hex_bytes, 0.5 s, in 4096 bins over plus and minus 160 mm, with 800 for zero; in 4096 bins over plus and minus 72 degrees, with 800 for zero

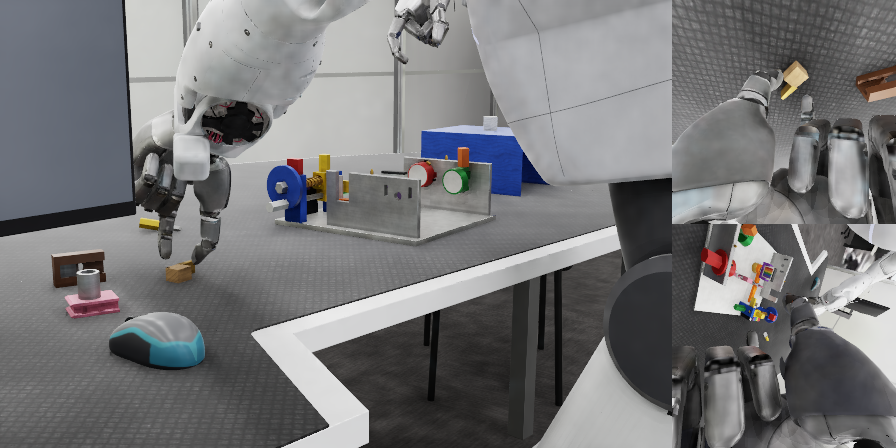R 148 -15 1417, 9 76 -65, 73 -49 -48, 56, tips -58 -64 198, -55 -131 199, -28 -79 94, -8 -80 88, 11 -86 81. L -181 221 922, -10 98 -14, -83 -1 55, 35, tips -51 77 191, -50 124 193, -26 85 90, -5 87 85, 13 92 75. Camera 251, 0 20 98, 100 0 0

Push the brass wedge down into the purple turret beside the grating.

80080080080080080064A80080080080080080080080080080080080080080080080E80386D800800800A1C800800800800800800800800800800800800800800800
